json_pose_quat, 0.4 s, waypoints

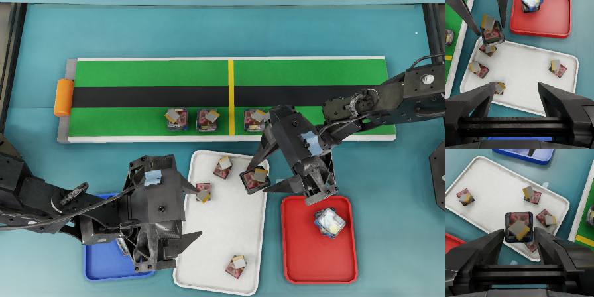R -4 -62 87, -30 67 -68, 91 41 0, 36. L -66 47 114, 8 -69 -72, -99 -13 1, 57. Camera -133 0 685, 28 0 -96, 0 -100 0
{"right": {"position": [-0.004, -0.062, 0.087], "rotation": [0.333, -0.499, -0.770, -0.216], "gripper": 0.036}, "left": {"position": [-0.066, 0.047, 0.114], "rotation": [0.249, 0.698, -0.612, 0.276], "gripper": 0.057}}

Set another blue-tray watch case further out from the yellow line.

{"right": {"position": [0.074, -0.110, 0.087], "rotation": [0.302, -0.590, -0.703, -0.259], "gripper": 0.000}, "left": {"position": [-0.078, 0.116, 0.101], "rotation": [0.332, 0.517, -0.759, 0.217], "gripper": 0.058}}
